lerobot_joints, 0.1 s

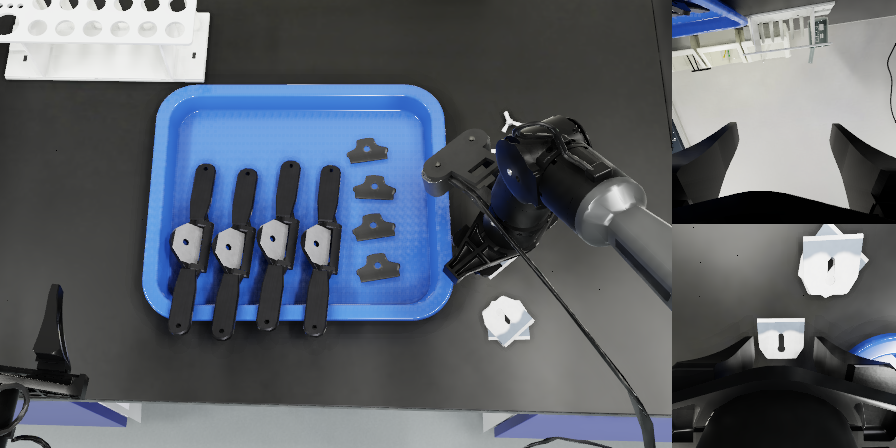R joints 26 104 -63 1 58 -14, 280 -172 28, -1 -1 -100, -63 78 0, 54. L joints -2 2 0 -3 11 8, 184 298 166, 100 -9 -3, 9 99 12, 86. Camera -3 0 846, 35 0 -94, 1 -100 0
{"right_j1.pos": 26.0, "right_j2.pos": 103.9, "right_j3.pos": -63.5, "right_j4.pos": 1.2, "right_j5.pos": 58.2, "right_j6.pos": -14.2, "right_grip.pos": 63, "left_j1.pos": -2.4, "left_j2.pos": 1.5, "left_j3.pos": 0.4, "left_j4.pos": -2.5, "left_j5.pos": 11.2, "left_j6.pos": 8.5, "left_grip.pos": 100}

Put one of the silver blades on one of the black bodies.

{"right_j1.pos": 25.8, "right_j2.pos": 104.0, "right_j3.pos": -61.6, "right_j4.pos": 1.3, "right_j5.pos": 55.4, "right_j6.pos": -14.7, "right_grip.pos": 64, "left_j1.pos": -2.4, "left_j2.pos": 1.5, "left_j3.pos": 0.4, "left_j4.pos": -2.5, "left_j5.pos": 11.2, "left_j6.pos": 8.5, "left_grip.pos": 100}
